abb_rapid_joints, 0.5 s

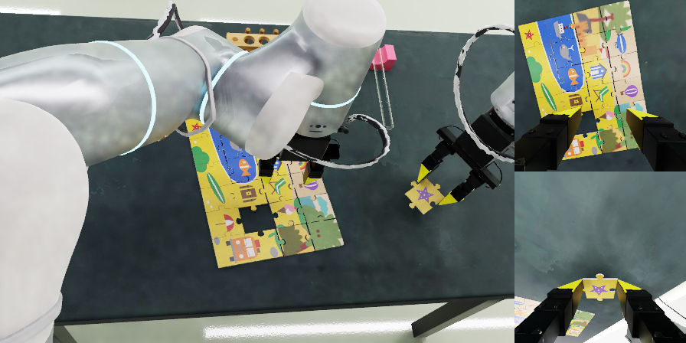R joints 37 -33 -35 111 -2 33 70, 553 -274 57, -21 33 -92, -85 -53 1, 49. L joints -30 -59 21 87 30 34 -37, 564 8 73, -1 -1 -100, -4 -100 1, 60. Camera 145 206 850, 48 -16 -86, -7 -99 15
T_ROB_R: MoveAbsJ [36.6,-33.4,-34.7,111.1,-2.2,33.5,69.8], vmax, fine, tool0;
T_ROB_R: g_MoveTo 48.9;
T_ROB_L: MoveAbsJ [-30.3,-58.8,20.7,86.8,30.3,34.4,-37.3], vmax, fine, tool0;
T_ROB_L: g_MoveTo 60.1;

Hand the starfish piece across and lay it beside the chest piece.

T_ROB_R: MoveAbsJ [48.9,-36.6,-34.0,129.1,18.9,73.0,103.7], vmax, fine, tool0;
T_ROB_R: g_MoveTo 42.9;
T_ROB_L: MoveAbsJ [-40.1,-64.5,28.6,85.8,18.7,36.7,-88.8], vmax, fine, tool0;
T_ROB_L: g_MoveTo 66.7;
